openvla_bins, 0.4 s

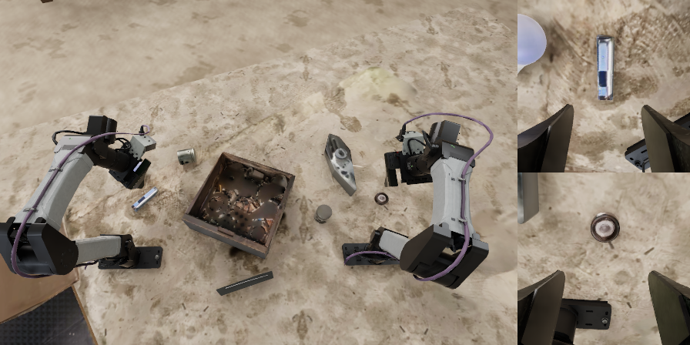R 444 28 843, -2 11 99, 99 -10 3, 76. L -401 19 865, 23 21 95, 75 58 -31, 62. Camera 919, -1 -46 -89

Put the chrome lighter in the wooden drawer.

128 128 128 128 128 128 223 131 142 162 127 129 128 179
